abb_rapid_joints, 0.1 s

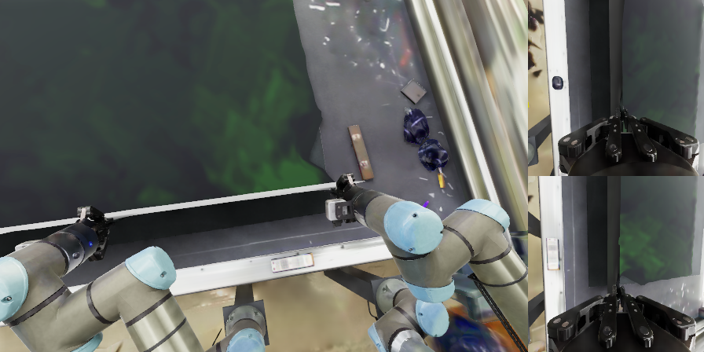R joints 114 -97 95 -106 -98 114, 430 -4 386, 34 1 -94, 94 0 34, 9. L joints 114 -97 95 -106 -98 114, 431 607 383, 33 0 -94, 94 0 33, 9. Camera 372 266 1057, 19 -11 -98, -14 -99 8
T_ROB_R: MoveAbsJ [114.3,-97.0,94.9,-106.3,-98.0,113.8], vmax, fine, tool0;
T_ROB_R: g_MoveTo 8.8;
T_ROB_L: MoveAbsJ [114.2,-96.7,94.6,-105.7,-98.0,113.7], vmax, fine, tool0;
T_ROB_L: g_MoveTo 9.1;

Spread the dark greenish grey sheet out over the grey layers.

T_ROB_R: MoveAbsJ [118.6,-103.9,103.8,-107.5,-99.4,118.0], vmax, fine, tool0;
T_ROB_R: g_MoveTo 0.0;
T_ROB_L: MoveAbsJ [118.5,-103.8,103.4,-106.9,-99.2,117.8], vmax, fine, tool0;
T_ROB_L: g_MoveTo 0.4;
